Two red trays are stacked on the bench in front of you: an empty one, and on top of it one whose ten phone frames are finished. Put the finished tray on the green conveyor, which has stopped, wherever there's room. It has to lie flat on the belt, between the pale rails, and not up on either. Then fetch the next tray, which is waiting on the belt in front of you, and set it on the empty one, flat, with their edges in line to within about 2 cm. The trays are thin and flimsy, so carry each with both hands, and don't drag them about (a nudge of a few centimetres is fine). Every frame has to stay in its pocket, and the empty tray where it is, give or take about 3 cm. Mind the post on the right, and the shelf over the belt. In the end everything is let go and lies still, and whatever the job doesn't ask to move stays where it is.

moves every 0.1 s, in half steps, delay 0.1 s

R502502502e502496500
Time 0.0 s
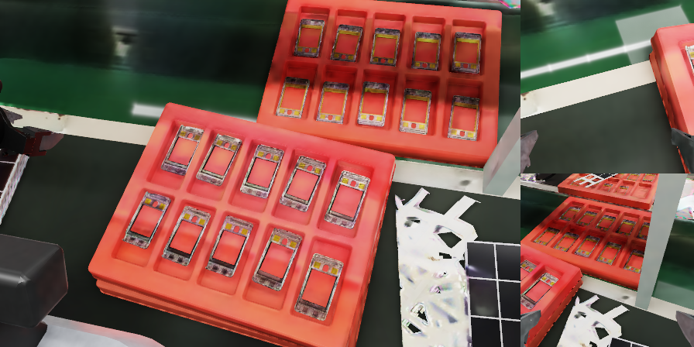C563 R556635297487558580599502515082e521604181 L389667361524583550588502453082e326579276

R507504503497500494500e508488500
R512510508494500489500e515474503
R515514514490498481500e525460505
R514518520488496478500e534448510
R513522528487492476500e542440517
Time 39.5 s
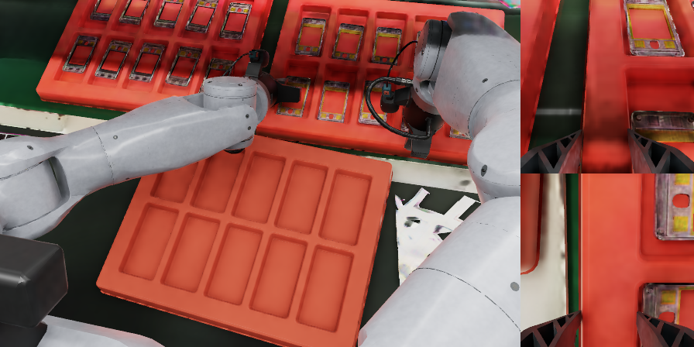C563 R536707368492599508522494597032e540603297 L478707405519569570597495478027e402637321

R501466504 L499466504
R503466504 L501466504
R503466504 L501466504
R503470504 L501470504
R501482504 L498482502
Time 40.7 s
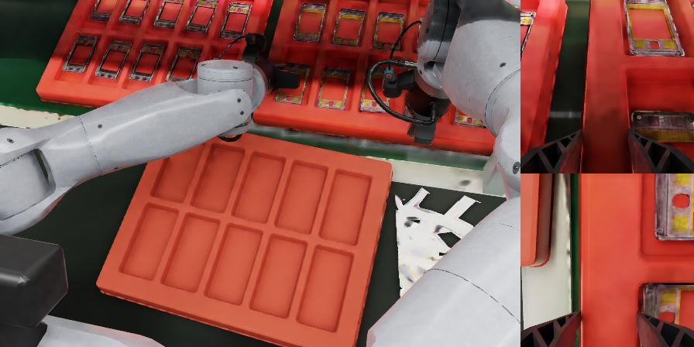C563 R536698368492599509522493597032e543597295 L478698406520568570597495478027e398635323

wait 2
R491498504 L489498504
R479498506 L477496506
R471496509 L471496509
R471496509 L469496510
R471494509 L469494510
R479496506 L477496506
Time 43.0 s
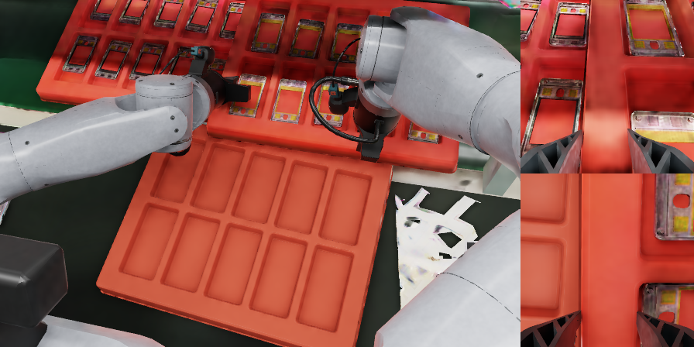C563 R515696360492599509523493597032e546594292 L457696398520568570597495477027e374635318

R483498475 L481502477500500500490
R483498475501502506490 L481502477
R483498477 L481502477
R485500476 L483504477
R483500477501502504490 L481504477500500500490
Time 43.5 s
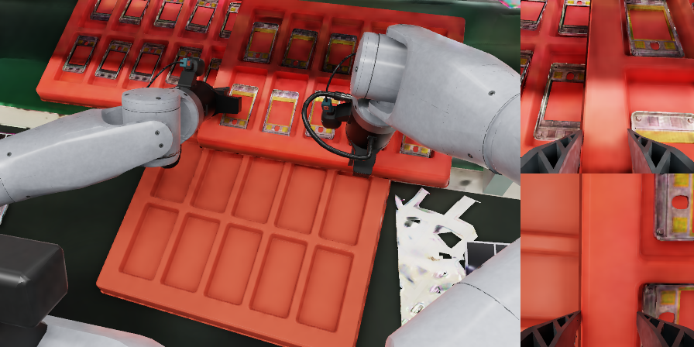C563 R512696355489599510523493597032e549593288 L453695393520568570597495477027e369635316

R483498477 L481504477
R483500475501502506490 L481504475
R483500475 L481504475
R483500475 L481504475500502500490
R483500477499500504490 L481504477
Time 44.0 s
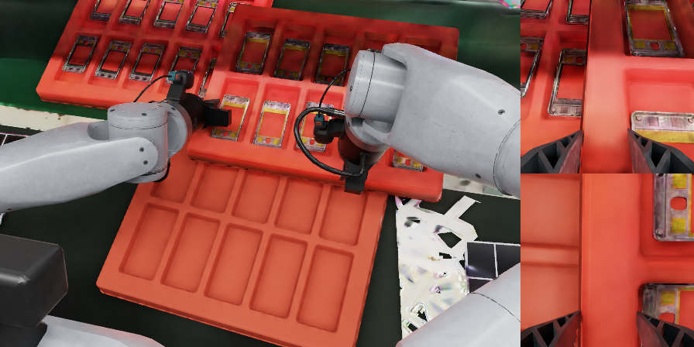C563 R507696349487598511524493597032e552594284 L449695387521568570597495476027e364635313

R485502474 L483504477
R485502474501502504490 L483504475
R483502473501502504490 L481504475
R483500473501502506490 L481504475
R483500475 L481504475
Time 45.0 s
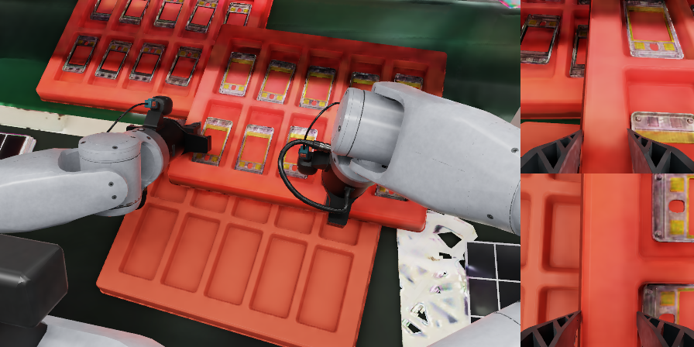C563 R499696337481597512525493597032e556595277 L442695376522568570597494475027e355632307

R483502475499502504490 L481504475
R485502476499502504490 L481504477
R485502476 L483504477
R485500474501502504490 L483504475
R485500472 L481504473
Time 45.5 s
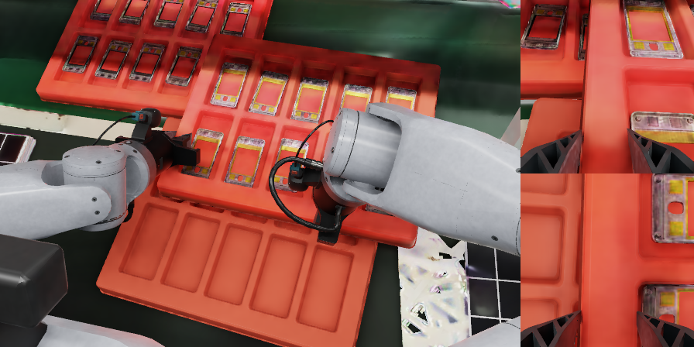C563 R495696330478597513525493596032e557596273 L438695370523568570596494474027e350630304

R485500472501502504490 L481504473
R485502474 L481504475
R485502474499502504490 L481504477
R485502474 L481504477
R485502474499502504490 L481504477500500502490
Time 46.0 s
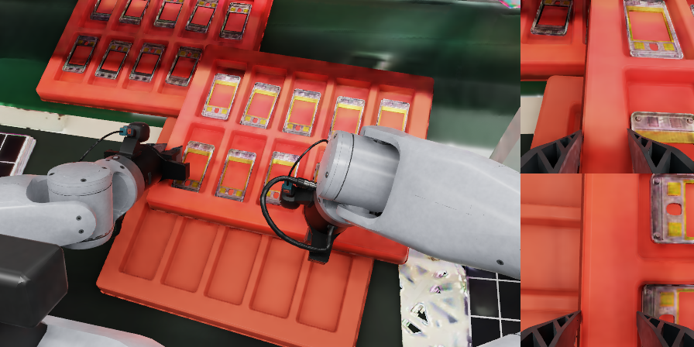C563 R491696325476596514526493596032e558597270 L434695364523568570596494474027e346628301

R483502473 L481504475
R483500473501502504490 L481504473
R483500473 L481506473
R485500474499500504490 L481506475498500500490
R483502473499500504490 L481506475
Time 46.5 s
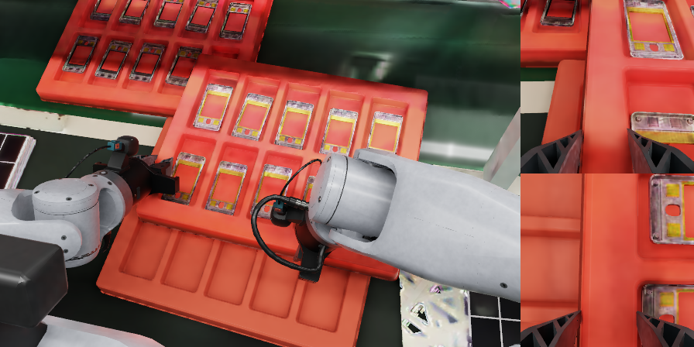C563 R487695319473595515527492596032e559598267 L431695359523568570596494474027e342625299

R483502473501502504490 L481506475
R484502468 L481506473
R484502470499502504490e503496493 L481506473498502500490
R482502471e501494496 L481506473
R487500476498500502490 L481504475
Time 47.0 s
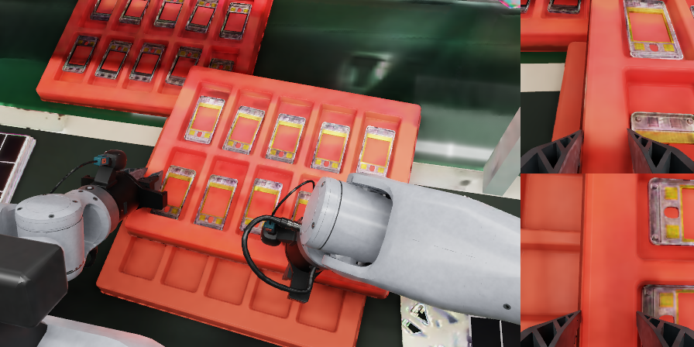C563 R482696312470594516527492596032e560598264 L426695352524568569596494472027e338622295

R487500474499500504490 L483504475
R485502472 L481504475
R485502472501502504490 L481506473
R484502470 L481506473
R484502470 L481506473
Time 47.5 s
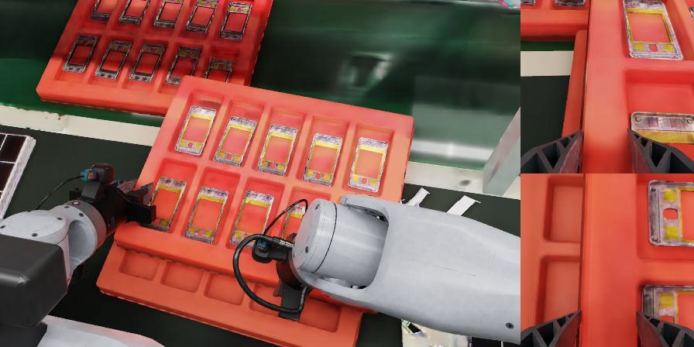C563 R479695306467593517528492596032e561599262 L423695347524568569596494472027e335618293

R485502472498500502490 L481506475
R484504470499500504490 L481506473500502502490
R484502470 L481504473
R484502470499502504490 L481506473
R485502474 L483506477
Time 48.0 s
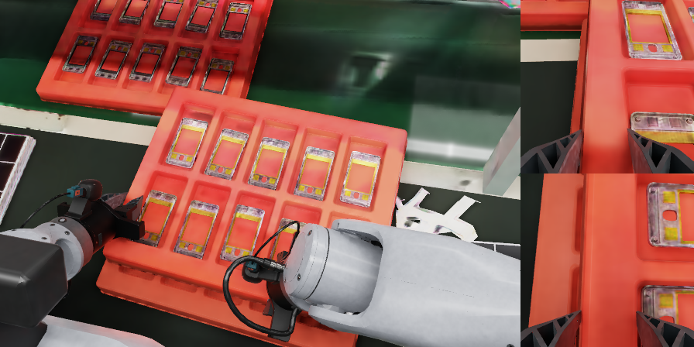C563 R475695300465592518528492596032e561600260 L419695341525567570596495471027e333615290

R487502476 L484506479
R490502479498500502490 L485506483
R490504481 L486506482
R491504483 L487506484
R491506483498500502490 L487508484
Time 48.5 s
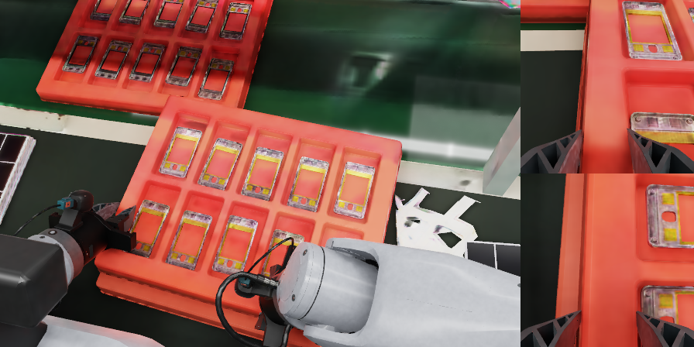C563 R472695296463591518529492596032e561601259 L416695337525567570596495471027e332612289

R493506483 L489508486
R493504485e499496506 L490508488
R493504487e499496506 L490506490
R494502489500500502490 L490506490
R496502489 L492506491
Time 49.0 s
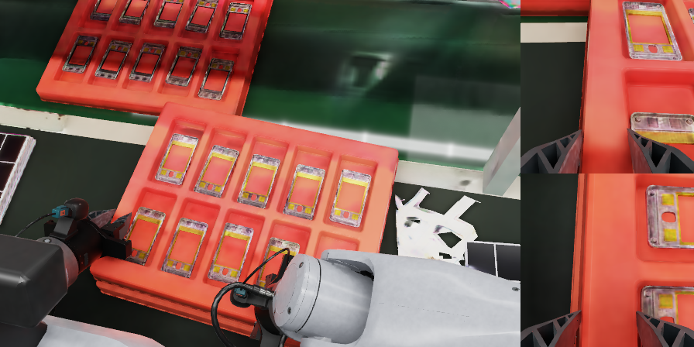C563 R471696294462591518529493596032e561601260 L415696335525567570596495471027e331611288

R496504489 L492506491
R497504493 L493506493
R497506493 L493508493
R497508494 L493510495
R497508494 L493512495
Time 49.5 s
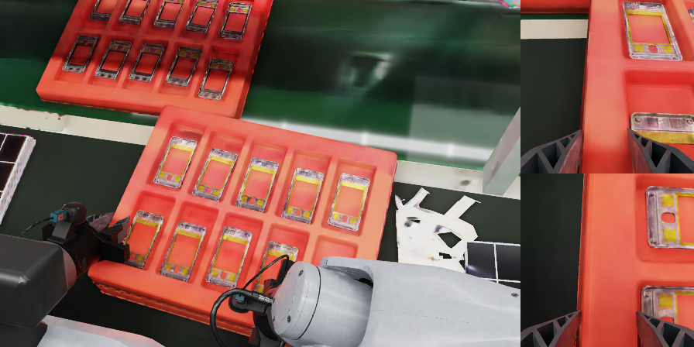C563 R470697293462590519529492595032e561602259 L414697334525567569596495471027e331611287

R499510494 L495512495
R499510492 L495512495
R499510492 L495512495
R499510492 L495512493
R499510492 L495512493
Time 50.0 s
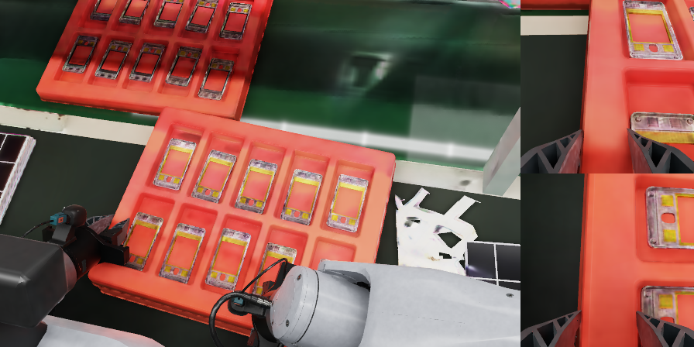C563 R469698292462590519529492595032e561603260 L414698334525567570596495471027e331611287

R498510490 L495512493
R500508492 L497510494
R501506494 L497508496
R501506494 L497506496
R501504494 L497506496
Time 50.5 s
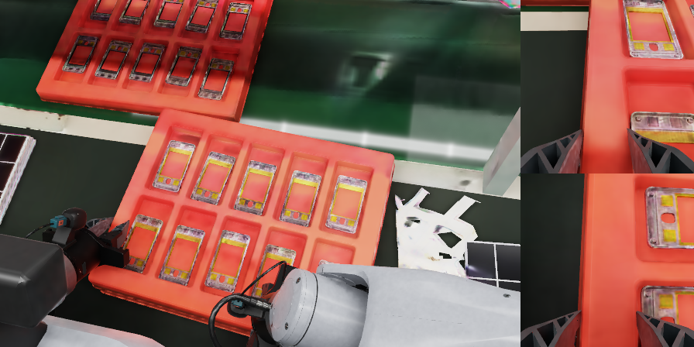C563 R469699292462590519529492595032e560603261 L413699333525568570596495471027e331612287

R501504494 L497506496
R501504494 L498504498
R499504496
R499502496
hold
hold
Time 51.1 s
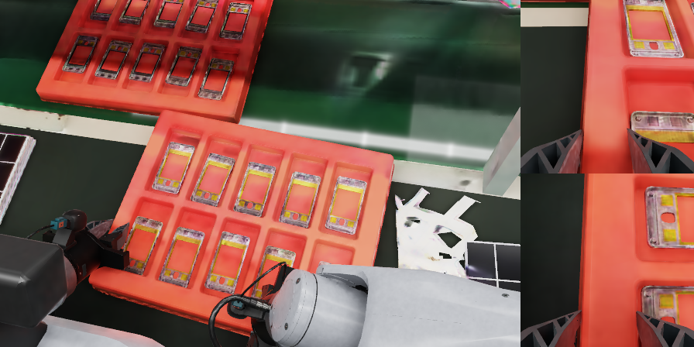C563 R469699292462590519529493595032e560604261 L413700332524568569596495471027e331612287

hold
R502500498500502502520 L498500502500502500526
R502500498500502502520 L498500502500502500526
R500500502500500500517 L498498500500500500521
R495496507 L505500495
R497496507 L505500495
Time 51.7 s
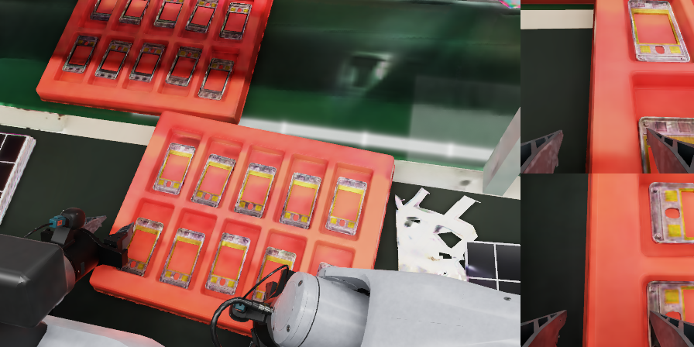C563 R469700290462591517529494595051e560604260 L412700333524568570596495471052e331612287

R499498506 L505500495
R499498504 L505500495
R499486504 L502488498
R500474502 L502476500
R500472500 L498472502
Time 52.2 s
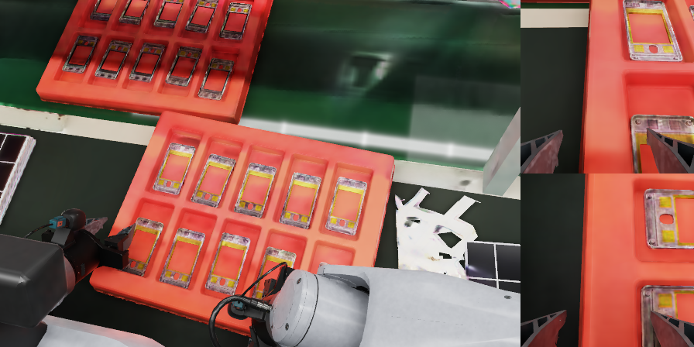C563 R469697291461590518529493595051e561603259 L413698332525568569596494471052e331610287

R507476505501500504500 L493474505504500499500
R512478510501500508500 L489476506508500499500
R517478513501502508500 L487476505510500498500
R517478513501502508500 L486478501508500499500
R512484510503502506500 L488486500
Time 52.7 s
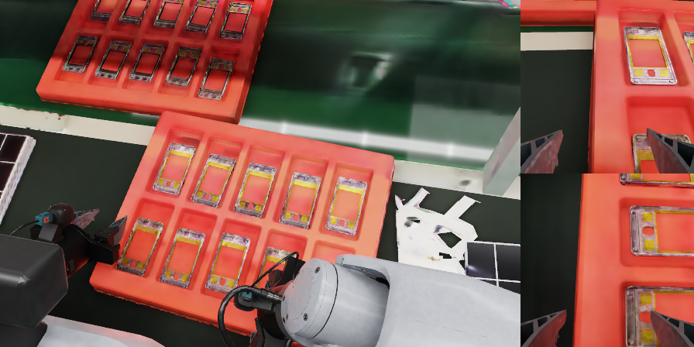C563 R471692293457588519529494595051e562599253 L411692333526564572595495470052e329606286

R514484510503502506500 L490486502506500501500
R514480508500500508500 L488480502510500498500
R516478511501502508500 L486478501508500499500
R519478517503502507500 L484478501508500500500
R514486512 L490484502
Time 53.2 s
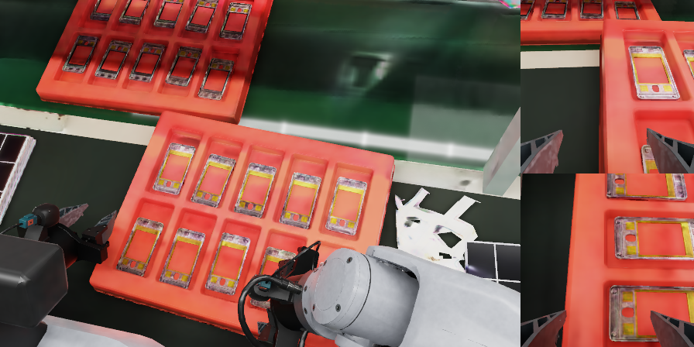C563 R474687295450584520529495595051e563596244 L409687334527559576595496470052e328602285

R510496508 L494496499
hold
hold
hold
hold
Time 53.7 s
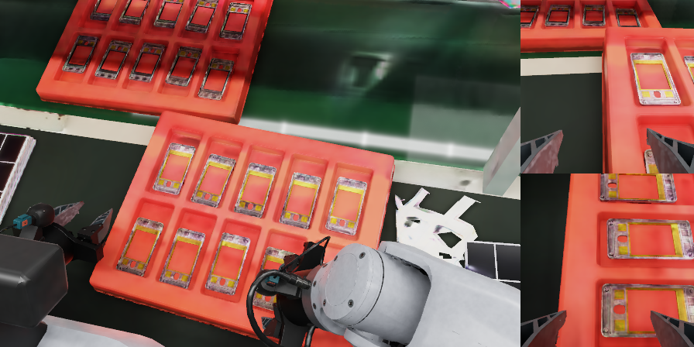C563 R475686296450584521530494595051e563595241 L408686334527557577595496470052e328601284

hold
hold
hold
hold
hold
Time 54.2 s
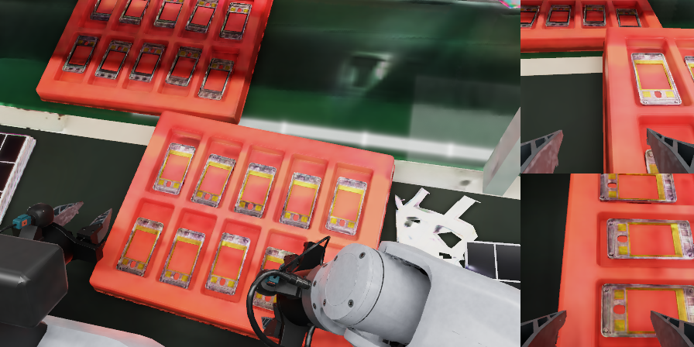C563 R475686296450584521530494595051e563595241 L408686334527557577595496470052e328600284

hold
hold
hold
hold
hold
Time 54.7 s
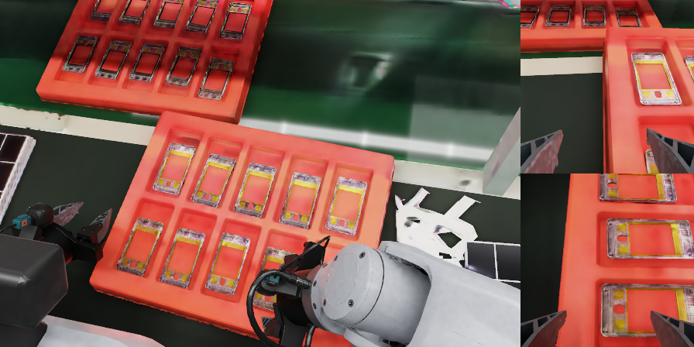C563 R475686296450584521530494595051e563595241 L408686334527557577595496470052e328600284

done
